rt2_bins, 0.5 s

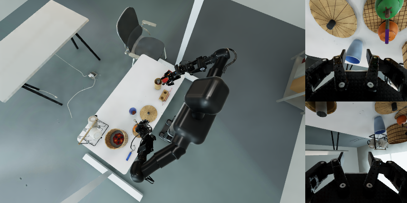R 337 -216 280, 61 61 -51, -66 74 10, 58. L 311 189 154, 50 -30 -81, 15 95 -26, 50. Camera 147 261 1297, 16 -25 -95, -85 -53 0

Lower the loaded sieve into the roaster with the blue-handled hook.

0 128 128 128 128 128 128 88 124 180 131 118 156 192 111
